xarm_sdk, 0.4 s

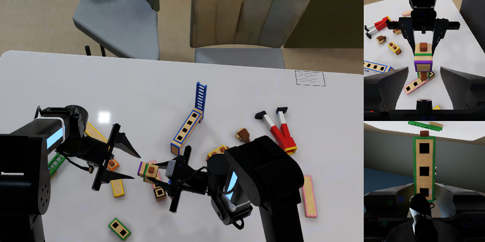R 342 45 186, 29 95 -11, -95 27 -14, 31. L 351 93 209, -14 -78 -61, -95 27 -14, 55. Camera 6 -11 1023, 50 -2 -86, -4 -100 1
right.set_servo_cartesian([342.1, 44.9, 185.5, -129.3, 79.6, -55.7])
right.set_gripper_position(318)
left.set_servo_cartesian([350.7, 93.0, 209.2, -167.2, -51.5, -116.0])
left.set_gripper_position(553)

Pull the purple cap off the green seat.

right.set_servo_cartesian([342.2, 44.8, 185.6, -129.2, 79.6, -55.6])
right.set_gripper_position(0)
left.set_servo_cartesian([350.8, 81.8, 202.0, -167.1, -51.3, -115.9])
left.set_gripper_position(566)
